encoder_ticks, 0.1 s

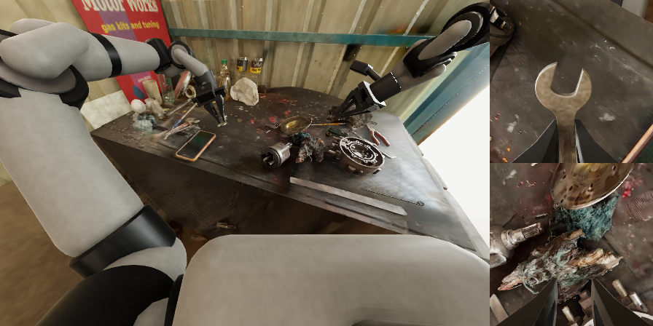R joints -99 62 -84 -82 90 52 -37, 506 -251 149, 33 49 -80, 47 -83 -32, 24. L joints 40 159 58 -79 81 -73 -97, 492 132 132, -26 -33 -91, -19 94 -29, 11. Torso joints 640. Base. Camera 64 59 373, 70 0 -71, 0 -100 0
918,2757,1090,1119,3071,2644,1633,24,2500,3859,2706,1150,2965,1221,950,11,640,0,0,2048

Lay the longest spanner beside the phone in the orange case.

911,2729,1074,1162,3022,2682,1707,26,2500,3863,2773,1160,2724,1186,1053,0,640,0,0,2048
